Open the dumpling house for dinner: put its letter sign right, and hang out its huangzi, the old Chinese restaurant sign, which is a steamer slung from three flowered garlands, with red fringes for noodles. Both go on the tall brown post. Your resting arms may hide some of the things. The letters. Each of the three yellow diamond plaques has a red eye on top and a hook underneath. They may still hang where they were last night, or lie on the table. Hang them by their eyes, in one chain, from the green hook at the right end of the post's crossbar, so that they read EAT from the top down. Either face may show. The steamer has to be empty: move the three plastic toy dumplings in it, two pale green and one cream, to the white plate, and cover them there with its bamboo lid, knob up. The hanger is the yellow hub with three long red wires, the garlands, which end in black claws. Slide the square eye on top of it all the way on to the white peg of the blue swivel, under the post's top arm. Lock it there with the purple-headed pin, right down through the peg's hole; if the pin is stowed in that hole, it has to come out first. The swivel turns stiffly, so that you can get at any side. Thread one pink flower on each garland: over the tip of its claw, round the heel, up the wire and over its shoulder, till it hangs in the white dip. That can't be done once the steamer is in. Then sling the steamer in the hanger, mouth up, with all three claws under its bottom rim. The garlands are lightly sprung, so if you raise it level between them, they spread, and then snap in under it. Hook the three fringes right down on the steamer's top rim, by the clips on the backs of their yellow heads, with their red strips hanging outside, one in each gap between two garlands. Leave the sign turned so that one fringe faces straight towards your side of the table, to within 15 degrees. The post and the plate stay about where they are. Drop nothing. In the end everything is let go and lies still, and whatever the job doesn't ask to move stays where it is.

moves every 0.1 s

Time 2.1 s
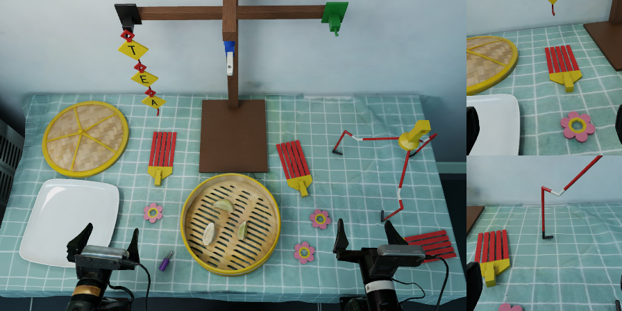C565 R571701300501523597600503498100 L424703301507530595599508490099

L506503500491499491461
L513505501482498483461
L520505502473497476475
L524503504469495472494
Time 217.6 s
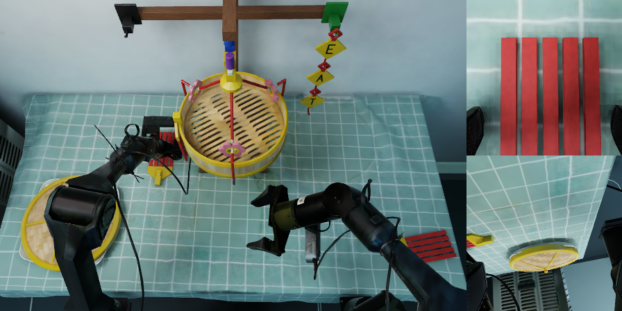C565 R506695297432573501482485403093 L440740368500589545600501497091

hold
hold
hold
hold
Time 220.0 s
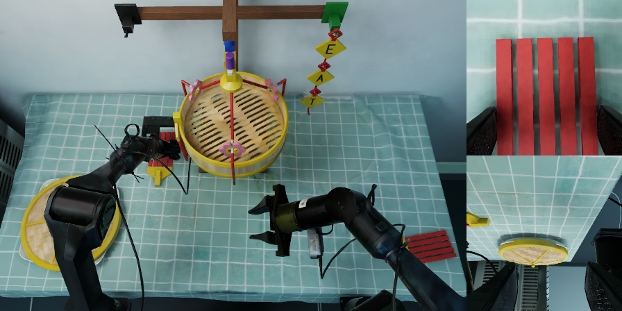C565 R506691296431572506499508400044 L440740368500589545600501497070

R498483495539472497491 L500500500500500500492
R498483495540472496500 L500500500500500500492
R498482496540472496500
R498481497540472495500
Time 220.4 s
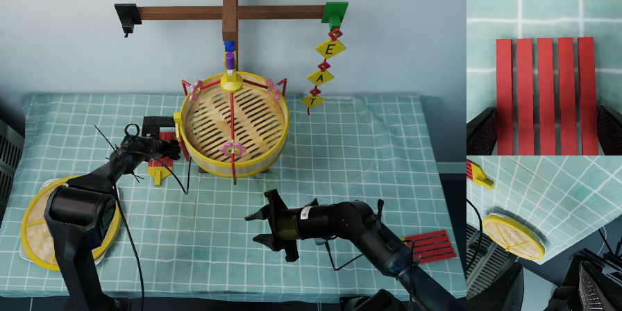C565 R506687294430570514530547417039 L440740368500589545600501497070

R498481497540472495500 L494489500499501501490
R497481497541472494500 L489479499
R498481497541472494500 L478471501
R498480498541472494500 L468466505
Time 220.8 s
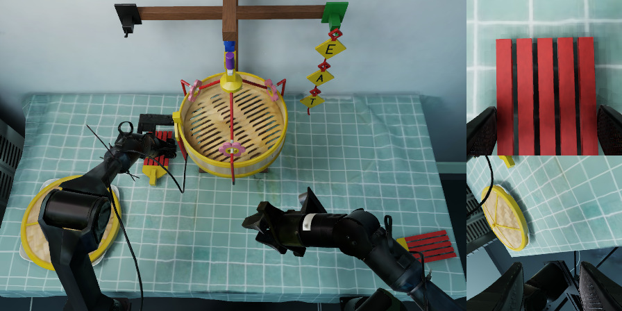C565 R506682292429567521555571456039 L436736368500590544600502495070

R498479498541473493500 L475468498499488491490
R498479497542473493500 L488471489498478483490
R498479497542473492500 L506472475495469474490
R498479498542473492500 L516473463492465470490
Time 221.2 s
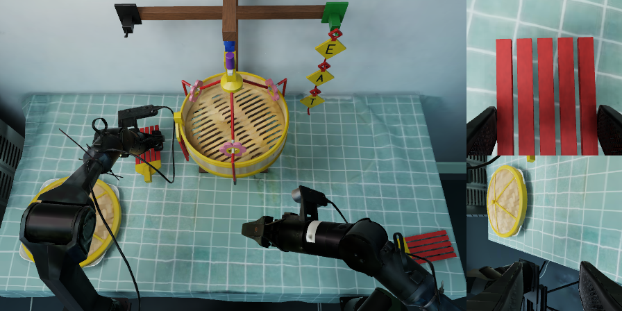C565 R506676291427563526567574508039 L433726364505590543597486518070

R498478498542474491500 L525473453489464467490
R498478498543474491500 L530472449487464465490
R498477498543475491500 L537471444485465464490
R498477498543475491500 L542470442483467464490
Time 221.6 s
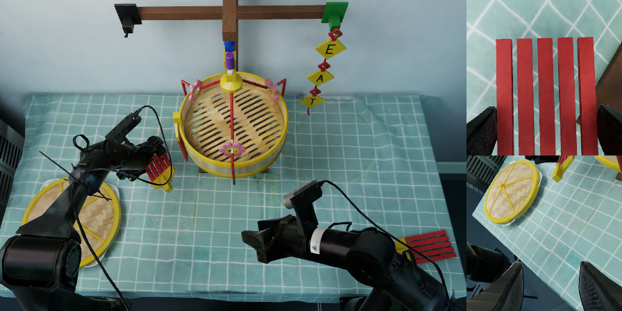C565 R505670290425559530564553556039 L442718347522591536571460558070

R498477497543476491500 L549468440481470464490
R498477497544476491500 L554466439480473463490
R498476497544477490500 L559464439479478463490
R498476497544478490500 L561463441478482464490
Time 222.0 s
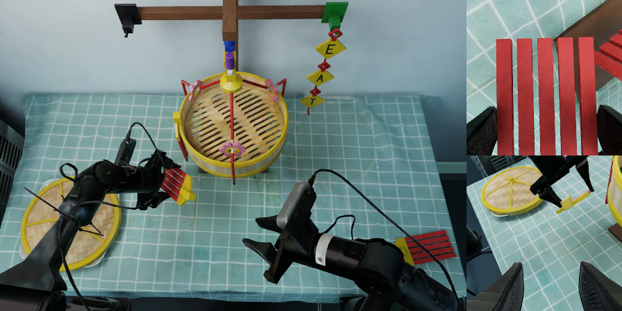C565 R505664289422553534547513587039 L459707327546585528533455583070

R499475497544478490500 L564461444480490466490
R499475497545479490500 L565459447482496467490
R499477496538482492500 L566458452488505471490
R498479496532485494500 L565457456494511474490
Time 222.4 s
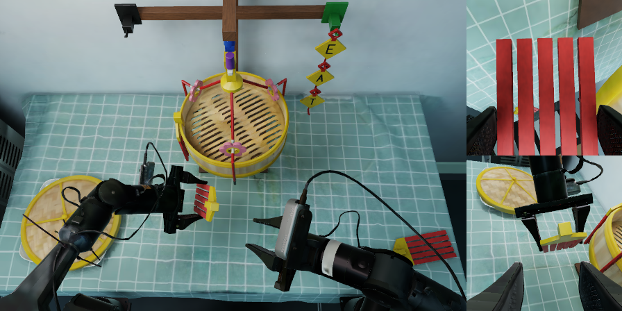C565 R505658287420547537525469592039 L480695311570570517515462591070

R498485498520491497500 L554463465499514480490
R498489499511495500500 L543468473503514485490
R498492501505498502500 L526479484504510491490
R498493501503499502500 L514485492503506494490
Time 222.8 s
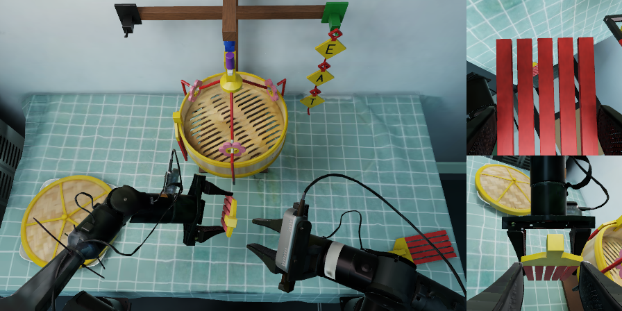C565 R505656287419546538518458589039 L492688303580559509520459589070

R498494500503499502500 L506491498502503497490
R498494500 L504492499501502497490
R498495500 L504493499501502498490
R499497500 L504493499
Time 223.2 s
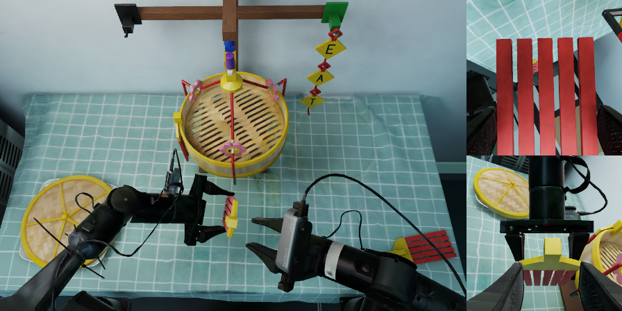C565 R504655287418544538518457588039 L493687303581558509520458588070

L503494499
L502497499
hold
hold
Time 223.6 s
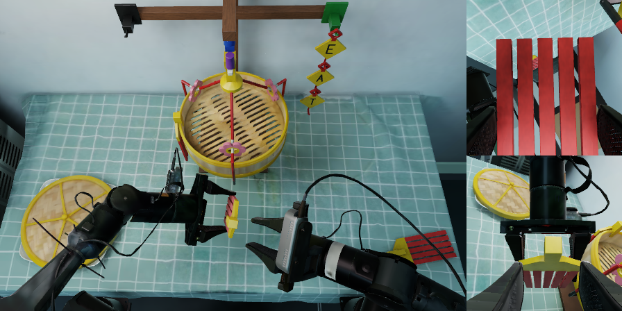C565 R504654287418543538518456588039 L494685302582557508521457588070

hold
hold
hold
R491503506500499503500
R484505511501499506500
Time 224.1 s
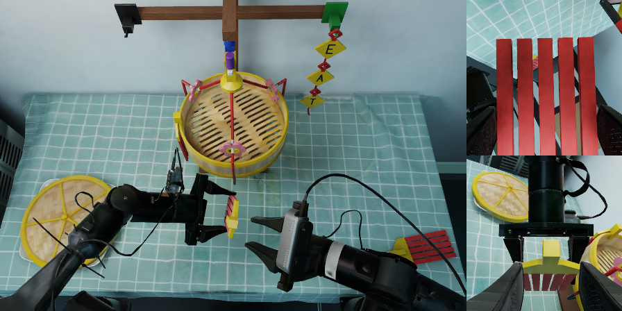C565 R503653287417540538519456588039 L494685302582557508521457588070

R483506511501499506500
R485513511499499503500
R487517510
R489517510498500499500
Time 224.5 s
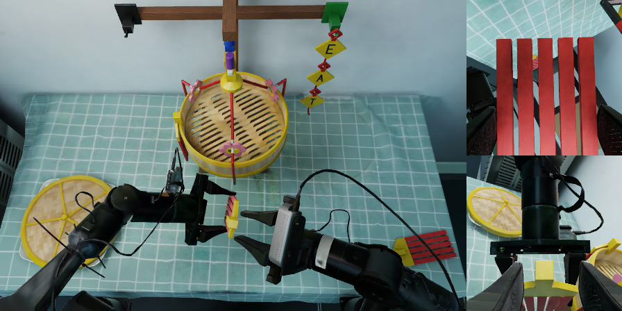C565 R499654290414534537520455587039 L494686302582557508521457588070

R491516508497501498500
R492515507497501498500
R493515506498501498500
R492514505498500498500
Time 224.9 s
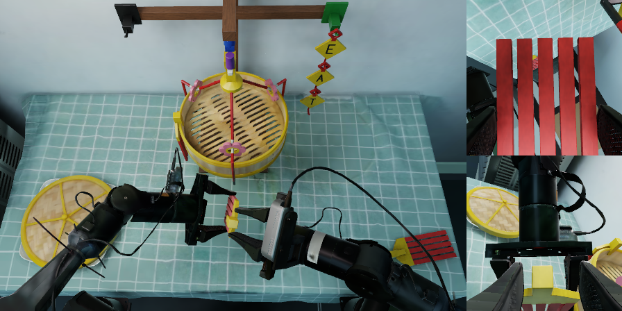C565 R497655292414534538521456587039 L494686302582557508521457588070

R492515504498500498500
R492515504498500497500
R495513503498500497500
R497512501498500497500
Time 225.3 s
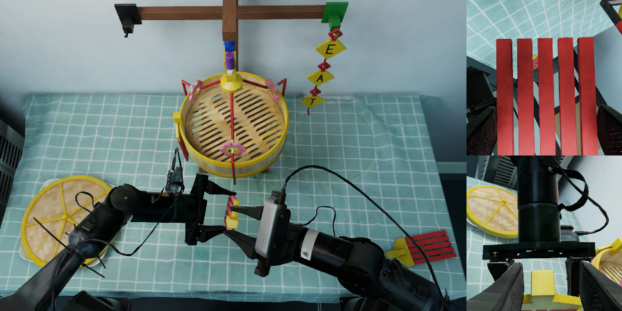C565 R495657293414535538521457588039 L494686302582557508521457588070

R498510501498500498500
R498510501498500498500
R498510501
R498510501498500497500
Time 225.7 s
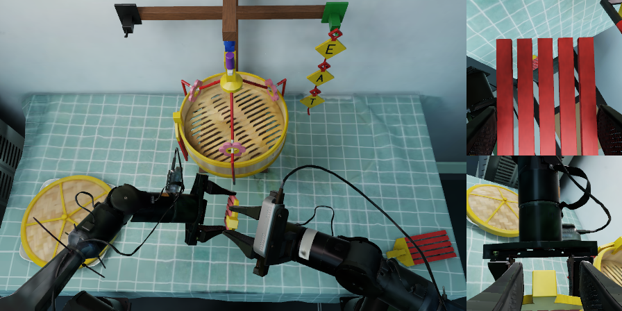C565 R495658293415536538521457588039 L494686302582557508521457588070

R499508500
R500506500
R500505500
R500504499
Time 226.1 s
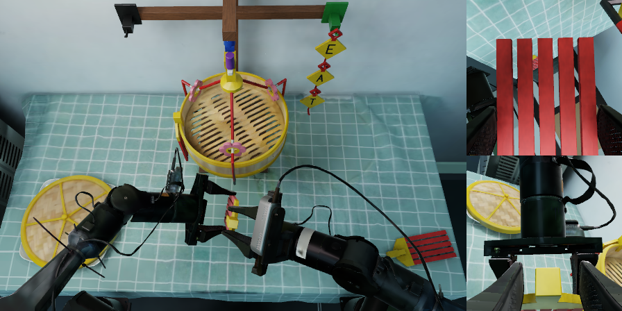C565 R494660294415538537520458588039 L494686302582557508521457588070

R501502499
hold
R500500500500500500469
R500499500500500500469
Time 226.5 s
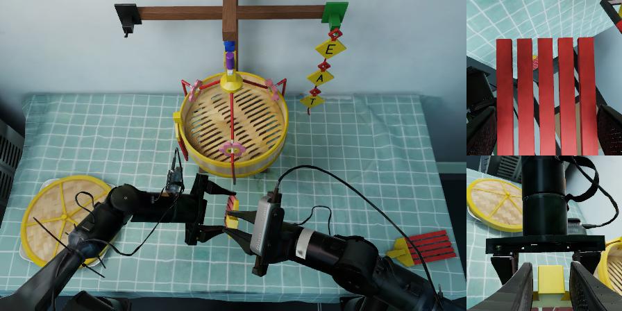C565 R494660293415538537520458589021 L494686302582557508521457588070

R500499500500500501482
R500499500500500501493
R500499500501500500493
R500499500500500500493
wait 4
L500500500500500500525
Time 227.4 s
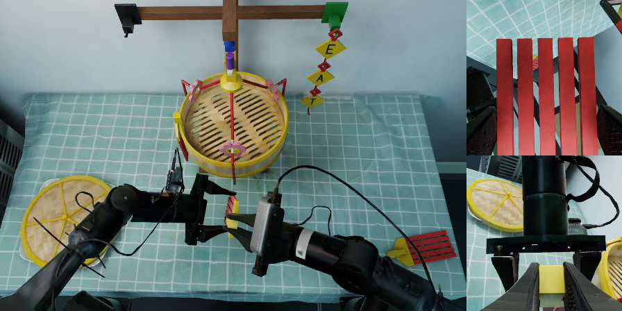C565 R494660293415539537520458589015 L494686303582557508521457588073

L500500500500500500525
L500500500500500500517
hold
hold
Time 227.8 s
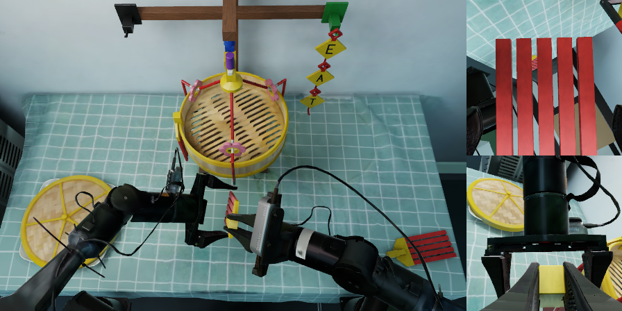C565 R494660293415539537519458589015 L494686303582557508521457588094

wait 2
R509498497498501500490
R518498494496501498490
R526499505491507497490 L492496496499501500500
R530500518486512496490 L485491492498502500500
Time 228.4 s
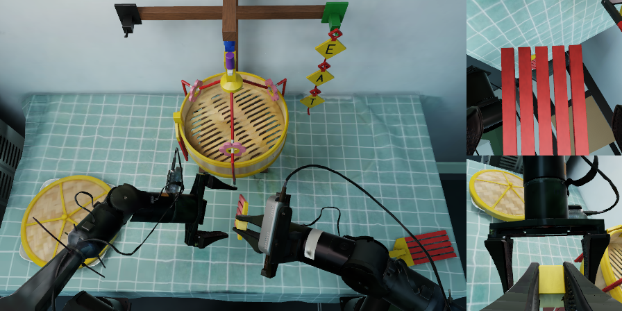C565 R500661294419544538521462590015 L493685302582557507522458588094

R532502537481519497490 L479487494499501500500
R533504549478524497490 L478484498502499500500
R533507557477525499490 L485489500
R533511561476526499490 L492494499
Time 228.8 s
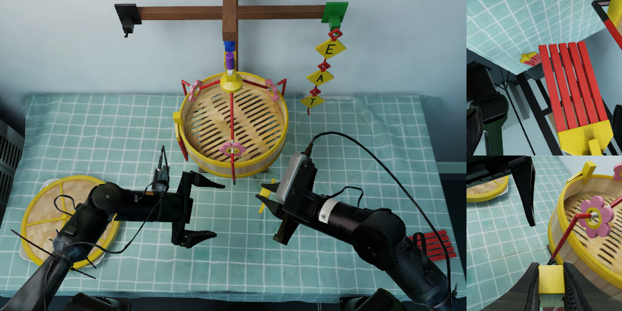C565 R512662310432556547545481587015 L487681302582557507521458589094

R532512560478523501490 L496497499
R531510558480522502490 L497498499
R526507548485517503490 L498498498
R521504538489513503490 L498498498
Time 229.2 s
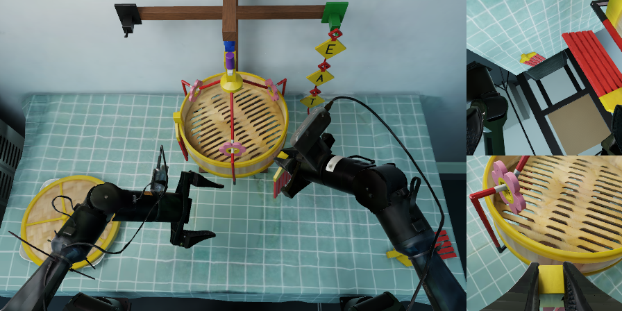C565 R522666328443566549564498576015 L487681302582557508521458588094

R512502522493507503490 L499499499
R505500510496503502490
R500499502
R499498500
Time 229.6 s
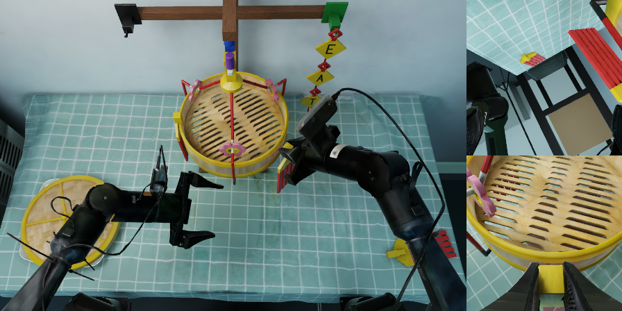C565 R524667332445568549568502574015 L487681302582557508521457588094

hold
hold
hold
hold
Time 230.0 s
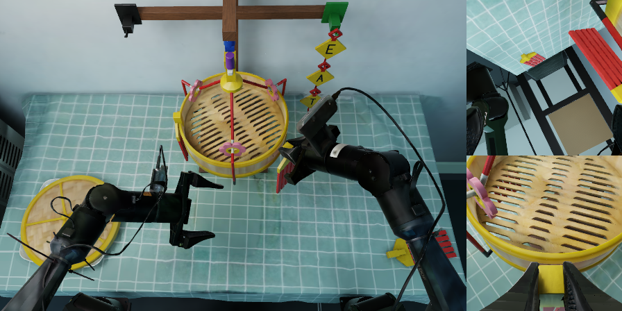C565 R524666332444567549568503574015 L487681302582557508521457588094

hold
hold
R495502508500501499490
R490503517499501498490
R489503519
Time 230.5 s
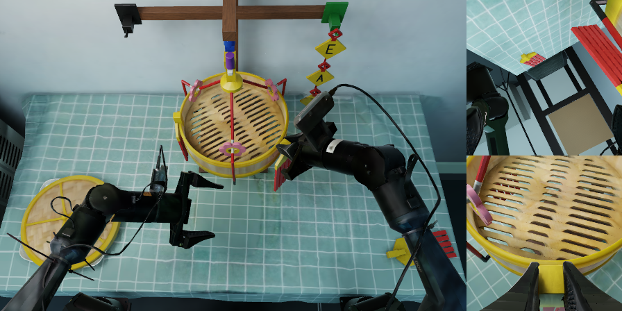C565 R522667335445568548568504573015 L487681302582557508521457588094

R489503517
R491501512
R493500509
R494499508
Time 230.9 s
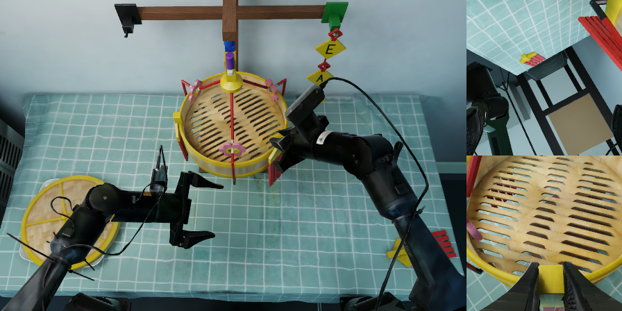C565 R520668339445569547569505573015 L487681302582557508521457588094

R494499507
R494501506
R495503506
R496505505
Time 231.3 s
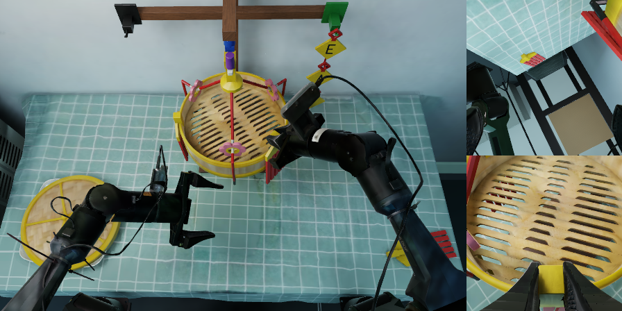C565 R518669340445569547569505573015 L487681302582557508521457588094

R497506505503499499490
R499509503503499499490
R500512500
R501513498
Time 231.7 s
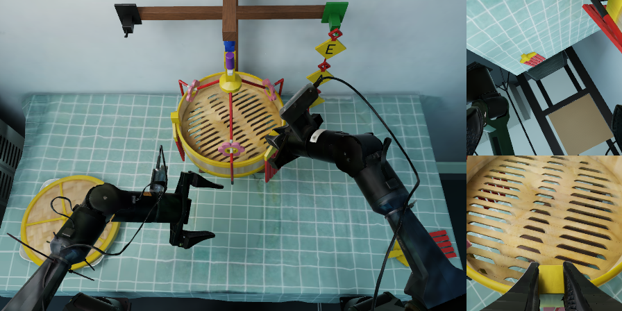C565 R518671341446569548569503573015 L487681302582557508521457588094

R501511498
R502509497
R502507497
R502507496502500501490
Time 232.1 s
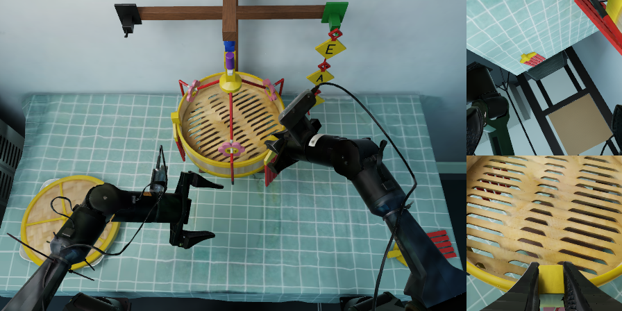C565 R518675340445569547568504573015 L487681302582557508521457588094

R503504497
R502501498
R502500498
R502500498
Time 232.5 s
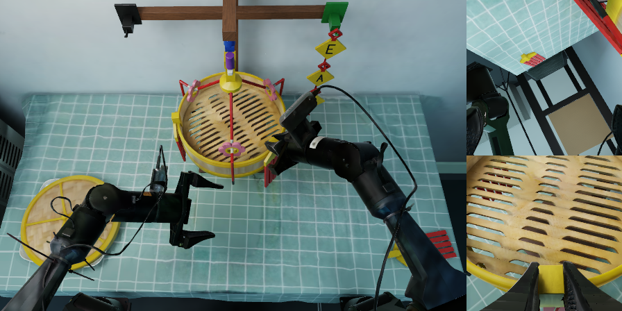C565 R518676340445568548568504573015 L487681302582557508521457588094

R502500498
R502500498
hold
hold
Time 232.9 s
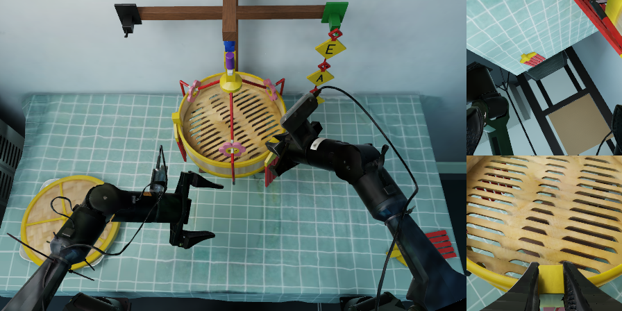C565 R518676340445568549568503573015 L487681302582557508521457588094

hold
hold
hold
R500500500500500500514 L487494505502498501500
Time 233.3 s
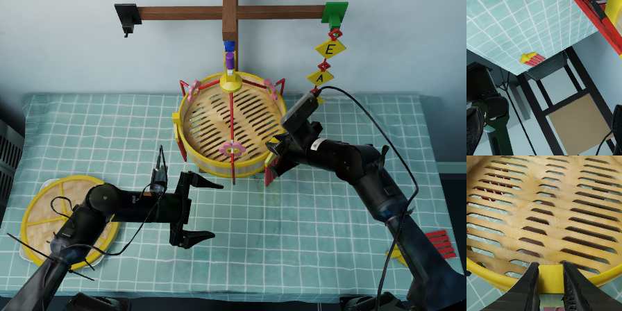C565 R519676340445568549568503573016 L486681302582557509520457588094

R500500500500500500514 L474488510505495502500
R500500500500500500510 L466483514507493502500
L465479515508492502500
L465478516508491502500
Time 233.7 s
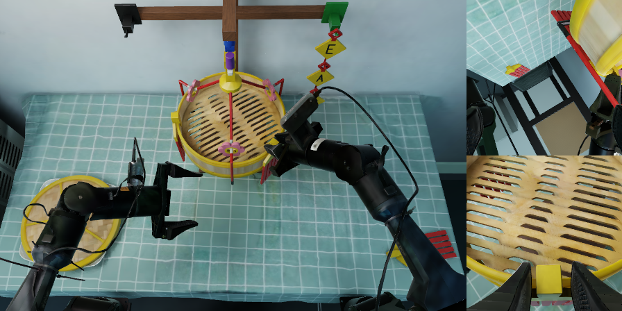C565 R519676340445568549568503573028 L476676308579557521512452587094

L473483512506494502500
L474483512505494502500
L472483514504493501500
R507492492499499499500 L479487510503495501500
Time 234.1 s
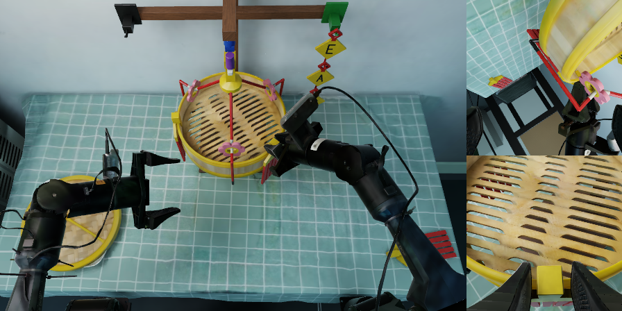C565 R519676340445568549568503573028 L466671313576557531504448585094

R513485484 L490492504
R519478482498505499500 L498496500
R521474485499511500500 L500497498
R508479485499517500500 L500497498
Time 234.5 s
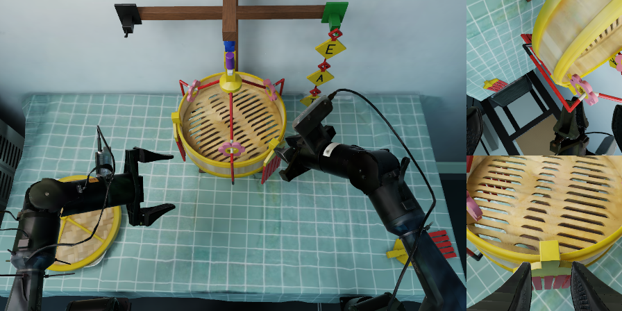C565 R524669334448568551573504569028 L465670314575557533503447585094

R494484483500519500500 L501498498
R478490480502518500500 L501498499
R473492480505516502500
R469494481507515504500
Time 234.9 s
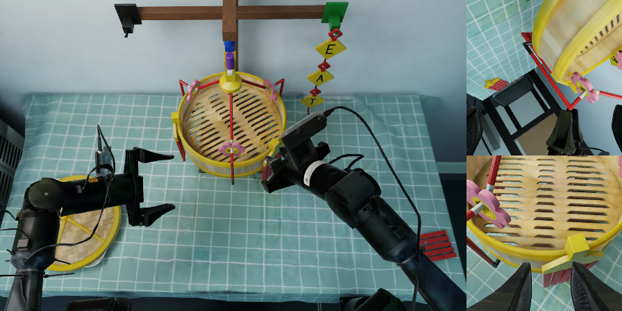C565 R517666327459568561584502554028 L465669314576557532504447585094

R468497481509514505500
R467498482511514507500
R468499484512514508500
R467505487514512508500
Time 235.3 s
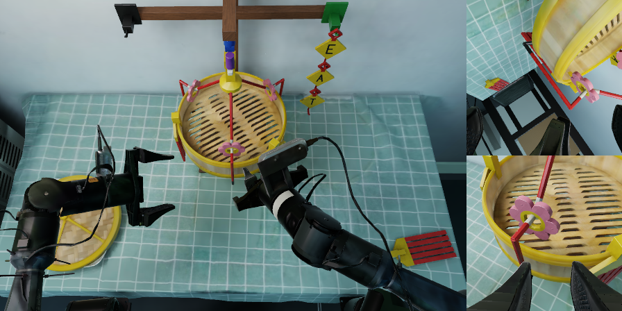C565 R506665319463556574590503543028 L465669314576557532504447585094

R469509491514511507500
R477508495511507505500
R485508506507505502500
R491509513504503500500
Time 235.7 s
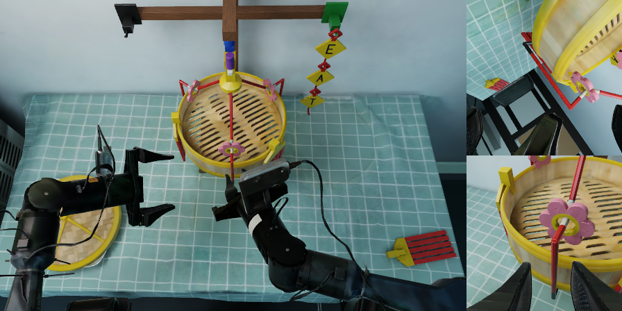C565 R498668318465546581593505537028 L465669314576557532504447585094

R493511516
R495508513
R496507511
R497507510
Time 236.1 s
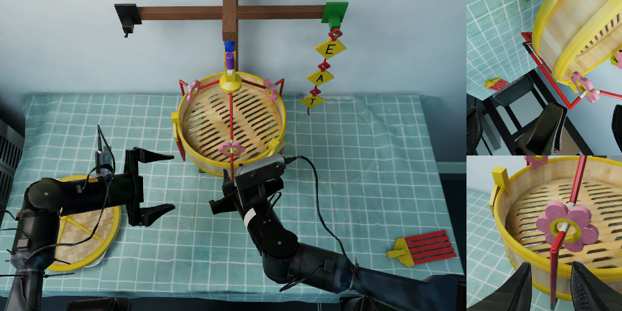C565 R497670321466546582593504536028 L465669314576557532504447585094

R497507511
R497507510
R497508510501501498500
R497508510
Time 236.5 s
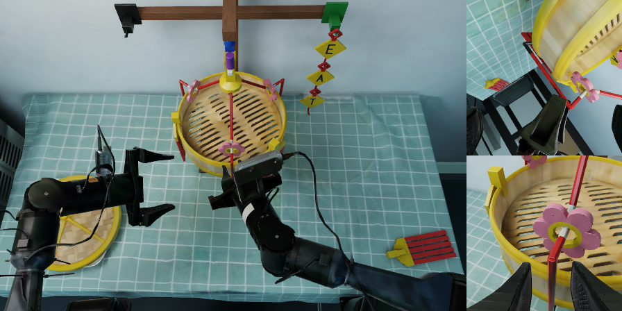C565 R496672324466546582593504536028 L465669314576557532504447585094

R497506508
R498503506
R498502504
R498501503
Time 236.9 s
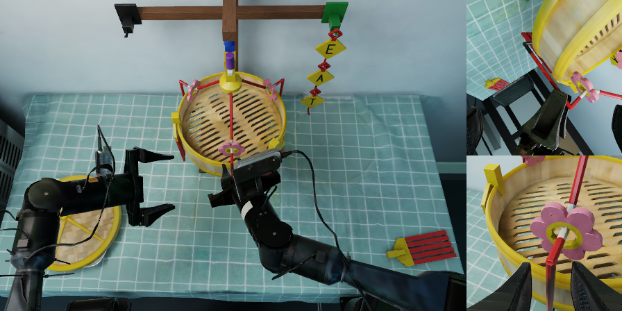C565 R496673325467546582593503536028 L465669314576557532504447585094

R498501503
R498501503
R499500502
hold
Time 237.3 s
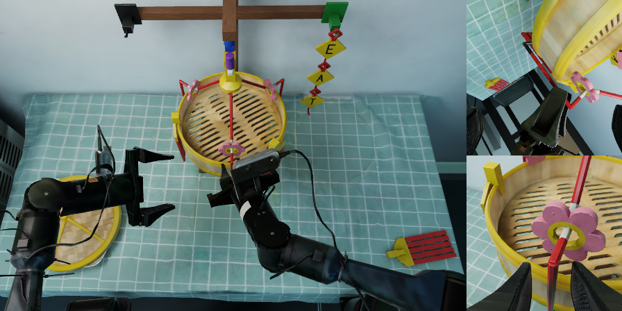C565 R496673325467546583593502536028 L465669314576557532504447585094

hold
hold
R500499501500500500495
R500499500500500500495
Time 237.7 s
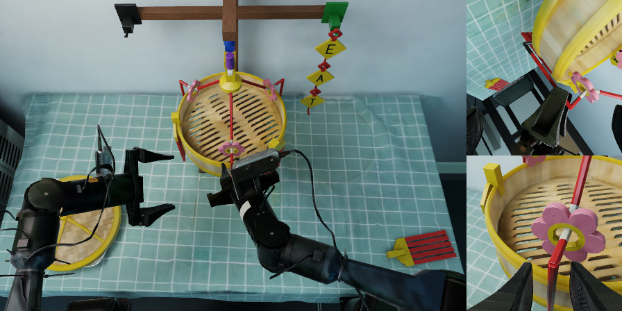C565 R496673326467546583593502536025 L465669314576557532504447585094

R499499500500500500492
R500500500500500500492
R499500500500500500492
R499500499499500500492
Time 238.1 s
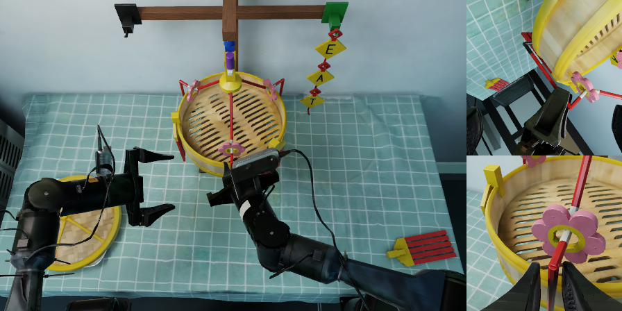C565 R496673326467545583593502536013 L465669314576557532504447585094

R500500500500500500494
R500501499500500500495
R500501499499500500495
R500501499500500500495
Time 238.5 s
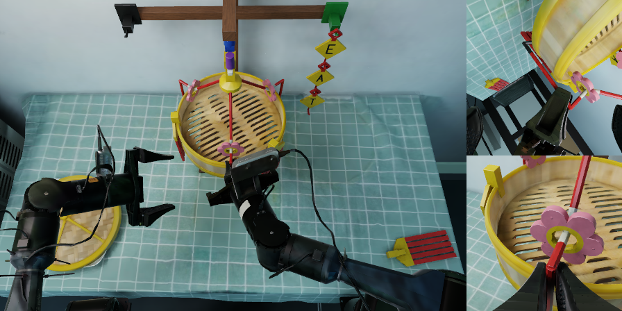C565 R495673326467545583593503536006 L465669314576557532504447585094

R500501500500500500495
R500501500500500500495
R501501500500500500506
hold
R509501499500493499500
R517502499500487499500
R524502501500487499500
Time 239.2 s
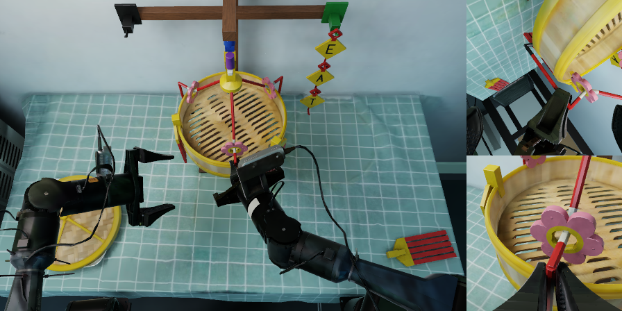C565 R499673326461545580590502543006 L465669314576557532504447585094

R525501503500491500500
R521500503500492500500
R518500502500491499500
R521500506500493500500
